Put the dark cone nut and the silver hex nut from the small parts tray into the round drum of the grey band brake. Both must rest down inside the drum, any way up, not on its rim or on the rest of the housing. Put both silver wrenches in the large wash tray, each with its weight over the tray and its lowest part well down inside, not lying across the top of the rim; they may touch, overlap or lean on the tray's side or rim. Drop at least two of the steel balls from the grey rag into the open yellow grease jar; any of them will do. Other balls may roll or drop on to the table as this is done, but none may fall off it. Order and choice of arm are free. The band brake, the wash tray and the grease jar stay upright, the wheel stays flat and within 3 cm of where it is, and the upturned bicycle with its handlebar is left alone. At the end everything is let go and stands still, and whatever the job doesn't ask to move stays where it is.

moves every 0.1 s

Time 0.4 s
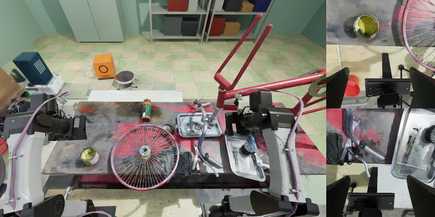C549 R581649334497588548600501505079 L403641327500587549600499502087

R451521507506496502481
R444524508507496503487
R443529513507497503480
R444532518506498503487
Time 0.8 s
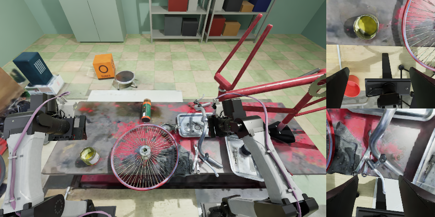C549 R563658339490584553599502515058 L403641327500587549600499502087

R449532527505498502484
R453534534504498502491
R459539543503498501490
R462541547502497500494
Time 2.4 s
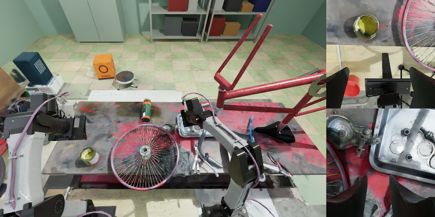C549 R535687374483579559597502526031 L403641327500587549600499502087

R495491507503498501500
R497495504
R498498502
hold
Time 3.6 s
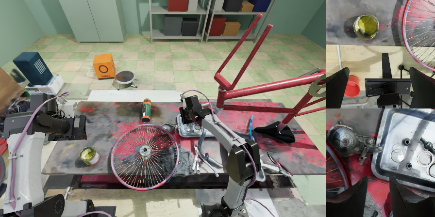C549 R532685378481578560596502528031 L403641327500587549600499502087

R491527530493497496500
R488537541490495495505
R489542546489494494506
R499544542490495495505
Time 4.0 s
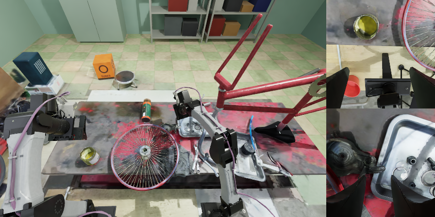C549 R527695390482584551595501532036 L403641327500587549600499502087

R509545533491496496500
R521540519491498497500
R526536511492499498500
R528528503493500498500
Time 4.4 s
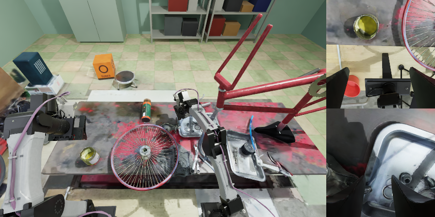C549 R532711399484590541594501535037 L403641327500587549600499502087

R526521500495499499500
R526516498496499499500
R527517495495499499500
R526514492495500499500
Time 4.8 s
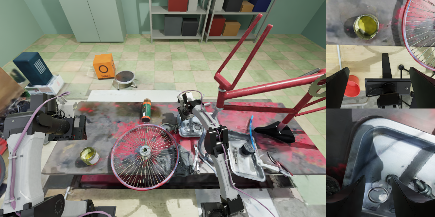C549 R538715400484591539594501535037 L403641327500587549600499502087

R522508494496500499500
R515502493497500500500
R508498494
R506498493
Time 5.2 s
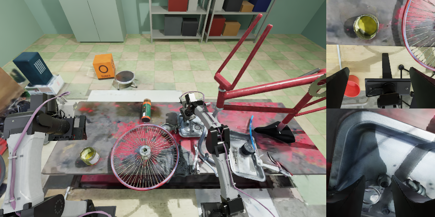C549 R543718400485592537594502535037 L403641327500587549600499502087

R505497494
R505496494
R505496494
R505494496
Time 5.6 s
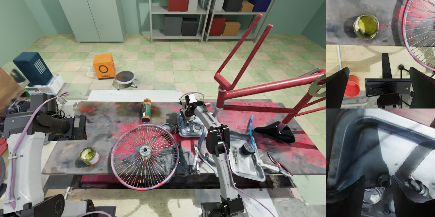C549 R543719398485592535594502535037 L403641327500587549600499502087

R504490499
R502488501
R500489501
R499494500
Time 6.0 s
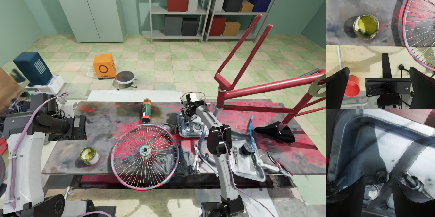C549 R544717399484592537594502535037 L403641327500587549600499502087

hold
R500504499
R500504499
R500504499
R500504499
R500504499
R500504499
R500504499
R500504499
R500504499
R503505498
R505507496
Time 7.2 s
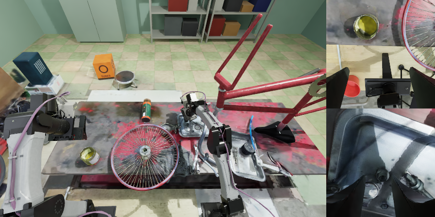C549 R544716398484592536594502535037 L403641327500587549600499502087

R507506496
R508499499
R506490503503500500500
R504484505504500501500
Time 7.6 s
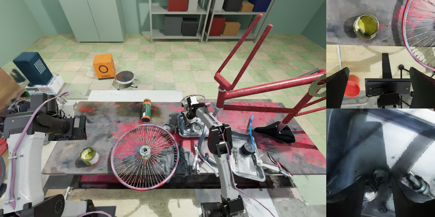C549 R546723395485594532594503535037 L403641327500587549600499502087

R501483506505500501500
R501483506504500501500
R501483506504500501500
R501484507504500501500
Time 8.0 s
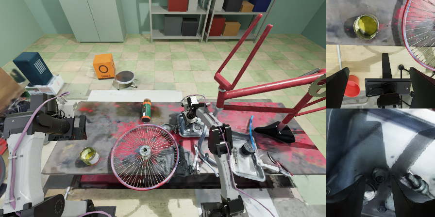C549 R547722395485594532594503535037 L403641327500587549600499502087

R500484506504500501500
R500487506504500501500
R499491504
R499497503
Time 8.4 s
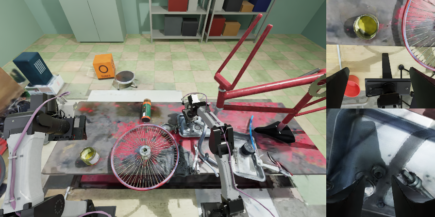C549 R547718397484592536594502535037 L403641327500587549600499502087

hold
R500503501
R500503500
R500503500
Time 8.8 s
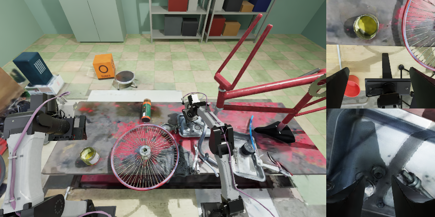C549 R547718397484592536594502535037 L403641327500587549600499502087

R500503500
R500503499
R500503499
R500503499
R500503499
R500503499
R501508498498500499500
R501512497497500499500
R501516497496500499500
R501520496496500499500
R501519496496500499500
R501520496496500499500
R501519496496500499500
R501519496496500499500
R501519496496500499500
R501519496496500499500
R501518496496500499500
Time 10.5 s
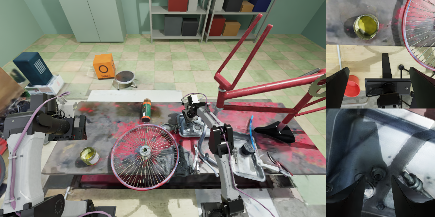C549 R547719397485592535594502535037 L403641327500587549600499502087

R501513497497500499500
R500506499
hold
hold
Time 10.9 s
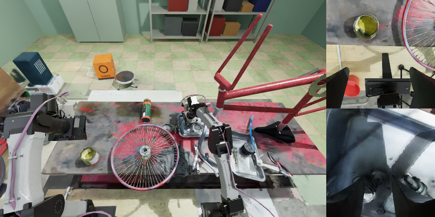C549 R547723396485593533594503535037 L403641327500587549600499502087

hold
hold
hold
hold
hold
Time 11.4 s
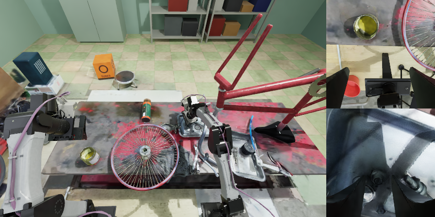C549 R547722396485593533594503535037 L403641327500587549600499502087

hold
hold
hold
R500500500500500500463
R500500500500500500463
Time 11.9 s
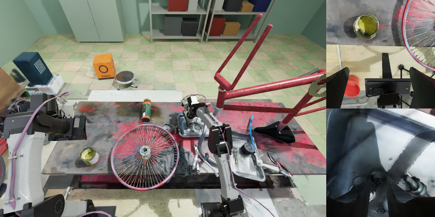C549 R547722396485593533594503535021 L403641327500587549600499502087

R500500500500500500480
R500500500500500500480
R500499500500500500480
R499493501501500500490
R497487502502500500490
R490479503504500501490
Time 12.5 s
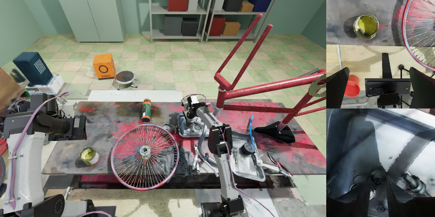C549 R547722396485593533594503535021 L403641327500587549600499502087

R483473503505500501490
R475467503505501501490
R465462503507501502490
R455455504510500503490
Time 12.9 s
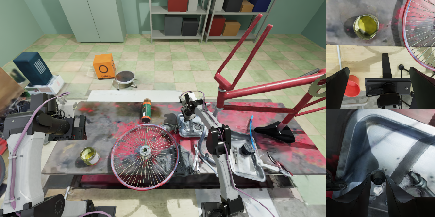C549 R540713397484592537593502537021 L403641327500587549600499502087

R453453500511500503490
R452452498513493504490
R452454495514486505490
R453458490516472506490
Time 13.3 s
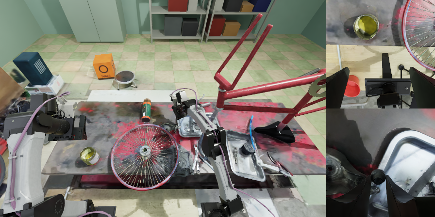C549 R525707398477587544589500546021 L403641327500587549600499502087

R454460482516461506490
R453466475515452506490
R451472472514447506490
R453479472512450506490
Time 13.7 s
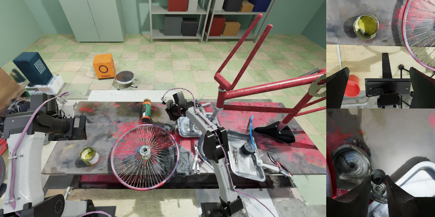C549 R514704394454580539562497579021 L403641327500587549600499502087

R456483474511454506490
R465499479507465505490
R472516483502474503490
R481528487497483501490
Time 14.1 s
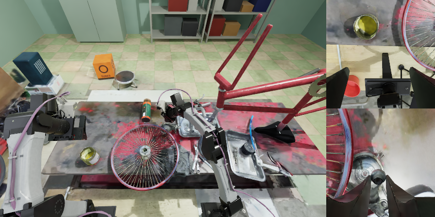C549 R506705390441577526533494594021 L403641327500587549600499502087

R487537489494490499490
R493532490494494500490
R496521492496496500490
R497513492497497501490
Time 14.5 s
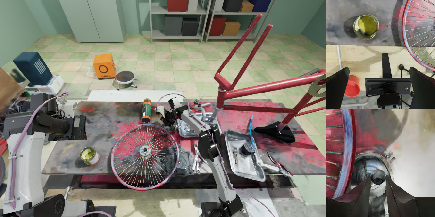C549 R506715389442579519528498596021 L403641327500587549600499502087

R498513492497498501490
R498513491496498501490
R498513490496498501490
R498511491496498501490
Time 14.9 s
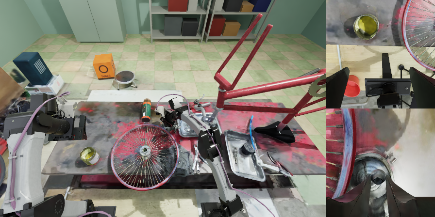C549 R506716388442579518528498596021 L403641327500587549600499502087

R497510491497498501490
R497509491497498501490
R497509491497498501490
R498506493
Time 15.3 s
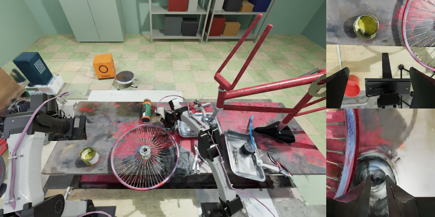C549 R506718387442580516527501596021 L403641327500587549600499502087

R498502496
hold
hold
R499498500
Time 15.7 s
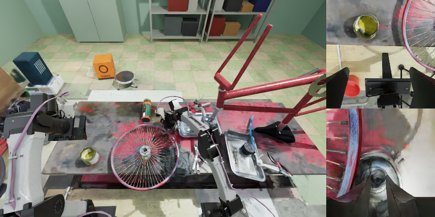C549 R506719386441579515526502596021 L403641327500587549600499502087

R500498501
R500498500
R500498501
R500498500
R500497501
R500498500
R500498500
R500498500500500500514
R500498500500500500510
R500497501500500500508
R500497501
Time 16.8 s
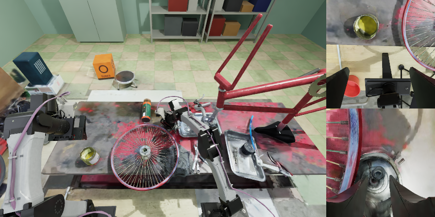C549 R506719386441579515526502596031 L403641327500587549600499502087

R500490501502500501500
R500483503503500501500
R501465504506500503500
R502446506510501504500
R512435505510505501500
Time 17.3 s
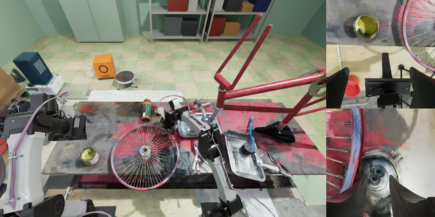C549 R506715386440579516526500597031 L403641327500587549600499502087

R522430504509508498500
R540453500502517488500
R556477499495524479500
R570495502491531472500
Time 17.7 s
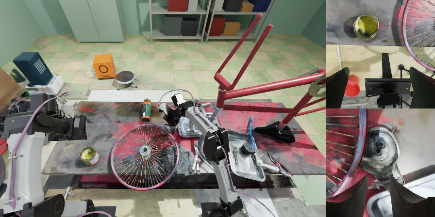C549 R514703382450585518534499594031 L403641327500587549600499502087

R575501506491535469500
R570518510491531472500
R564537509490526476500
R554548509490517482500
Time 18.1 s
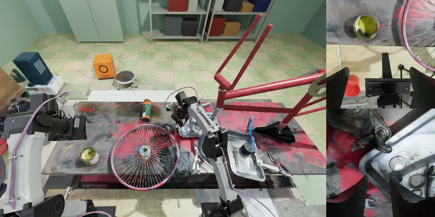C549 R535705380483598514559498581031 L403641327500587549600499502087

R545547508491511488500
R536535508494506493500
R532525505496503495500
R530517504498502496500
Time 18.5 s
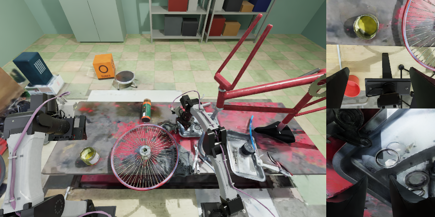C549 R544714381490599508564500577031 L403641327500587549600499502087

R531517501497501496500
R529512500497500496500
R525507502499500497500
R518505502
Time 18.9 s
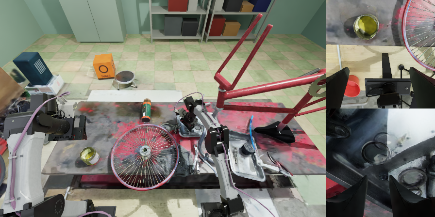C549 R551718381491599505565502576031 L403641327500587549600499502087

R512503500
R508500501
R507499501
R507497502
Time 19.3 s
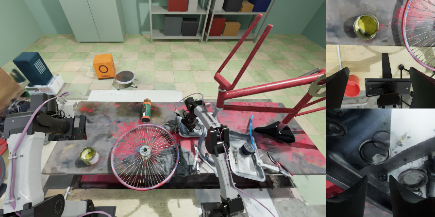C549 R553720381492600504564502577031 L403641327500587549600499502087

R507497502
R506497502
R505496502
R503495502
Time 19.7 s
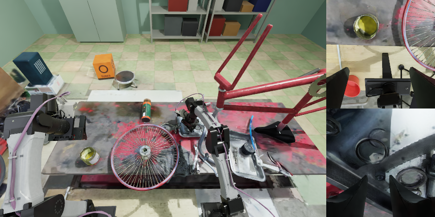C549 R554720381493600504564501576031 L403641327500587549600499502087

R501495501
R500496501
R500496501
R499496501
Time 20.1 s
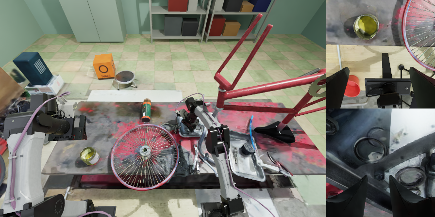C549 R554720381494600504564501576031 L403641327500587549600499502087

R499496501
R499497501
R500498500
hold
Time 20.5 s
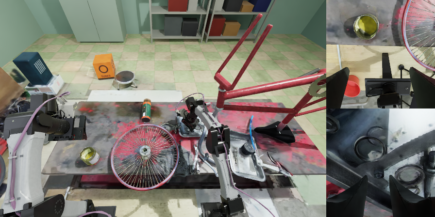C549 R554719381493600505564500576031 L403641327500587549600499502087

hold
hold
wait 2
R502505499
R503508498498500500500
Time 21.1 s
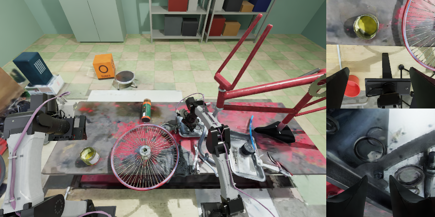C549 R554719381493600505564500576031 L403641327500587549600499502087

R505510496496500499500
R505511496496500499500
R503511497496500499500
R502511498497500500500
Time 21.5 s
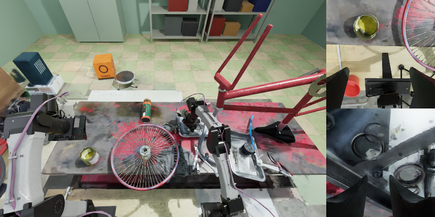C549 R556720380494600504565501576031 L403641327500587549600499502087

R501511498
R501511499
R500511498
R500511498
R500511498
R500511498
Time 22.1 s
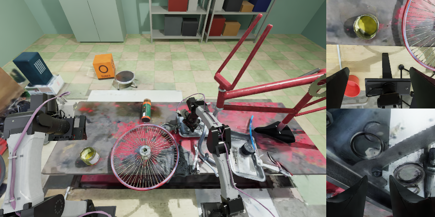C549 R556720380494600504565501576031 L403641327500587549600499502087

R499510498
R499509499
R499506500
hold
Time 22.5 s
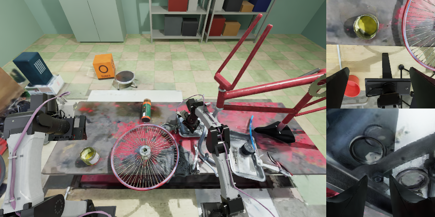C549 R556722380494600502565503576031 L403641327500587549600499502087

hold
hold
hold
hold
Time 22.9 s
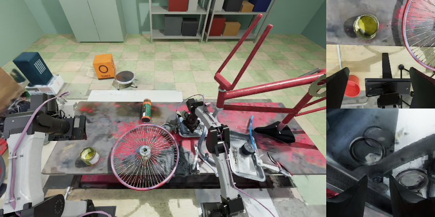C549 R556722380494600502565503576031 L403641327500587549600499502087

hold
hold
R500499499500500499469
R500499499500500499469
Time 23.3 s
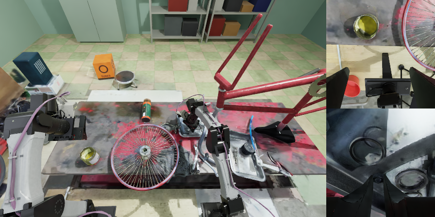C549 R556722380494600502565503576014 L403641327500587549600499502087

R500499499500500500487
R500499500500500500486
R500499499500500499486
R500493500
R499487500501499500490
R495481502503499500490
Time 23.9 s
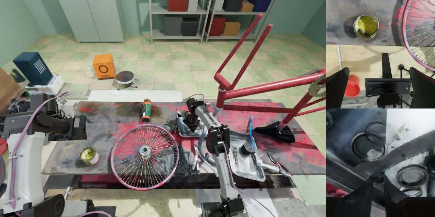C549 R556721380494600501565503576015 L403641327500587549600499502087

R490477502504499501490
R479473502506500501490
R468471503507500501490
R458464503509500502490
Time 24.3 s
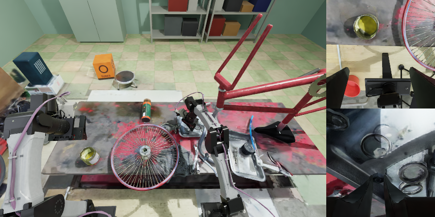C549 R551716380493600504564501577015 L403641327500587549600499502087

R454461505512501503490
R451458506515499506490
R449451507518497508490
R444447509521487516490
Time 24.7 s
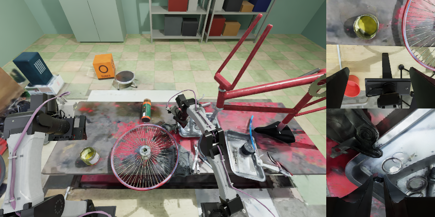C549 R535710383487598517560495580015 L403641327500587549600499502087

R441446506521477521490
R443454498517469523490
R445467494514464523490
R450484491510465520490
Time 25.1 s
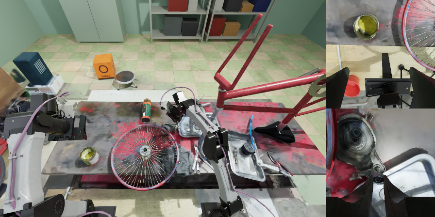C549 R521702388463588529543489590015 L403641327500587549600499502087

R454492489507468517490
R465506488502477512490
R472521489498484507490
R482533488494490502490
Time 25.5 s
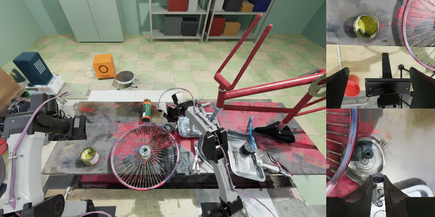C549 R512702388445581522522488597015 L403641327500587549600499502087

R489540489493494500490
R494532491494496500490
R497522492496497500490
R499519492496497500490
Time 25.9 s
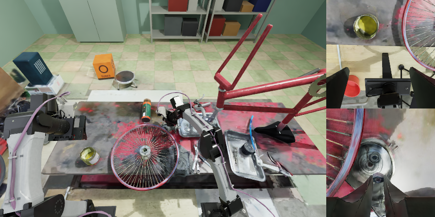C549 R511712387446583515518494598015 L403641327500587549600499502087

R501523491495498500490
R500521491496498500490
R498516491496498500490
R497510493497499500514
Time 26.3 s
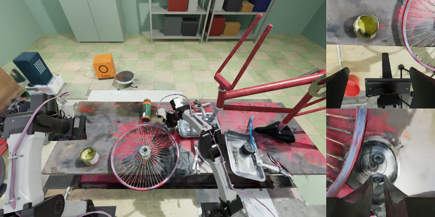C549 R511716385446583513517496598015 L403641327500587549600499502087

R497508494498499500511
R497507495498499501509
R497507495
R498507495
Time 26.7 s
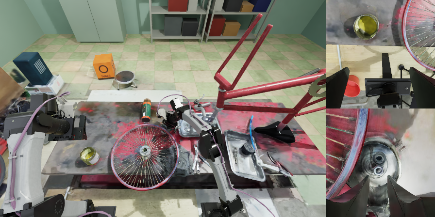C549 R511717385446583512517497599025 L403641327500587549600499502087

R498505496
R499503497
hold
hold
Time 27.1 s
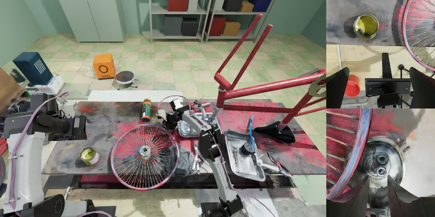C549 R511718384446583511516498599025 L403641327500587549600499502087

hold
hold
R501492501502500500500
R501485502503500501500
R502464503507500503500
